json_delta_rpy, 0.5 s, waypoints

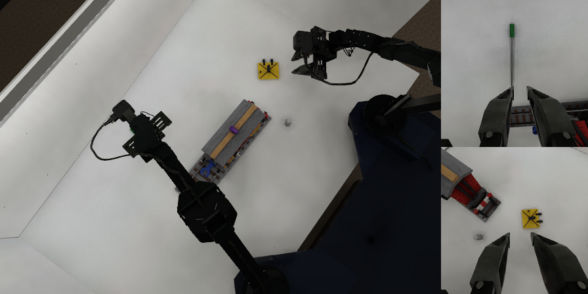R 293 -277 160, 47 32 -82, 57 -82 0, 35. L 502 159 97, 0 0 -100, -16 -99 0, 22. Camera 177 251 1280, 13 -17 -98, -80 -60 0

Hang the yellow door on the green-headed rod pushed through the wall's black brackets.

{"right": {"position": {"x": 0.0, "y": -0.2, "z": -0.1}, "rotation": {"roll": -0.1, "pitch": 0.0, "yaw": 0.0}}, "left": {"position": {"x": 21.5, "y": 14.7, "z": -70.8}, "rotation": {"roll": -0.1, "pitch": -0.8, "yaw": -1.2}}}
